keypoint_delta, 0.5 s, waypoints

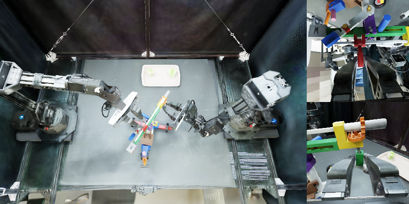R 64 812 354, -84 0 55, 55 0 84, 16. L -30 722 232, 62 70 -35, 54 -7 84, 12. Camera 974, 1 91 42, 100 -2 0

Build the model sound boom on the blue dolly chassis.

R499502498509491514492489488 L500500500494501490506499510
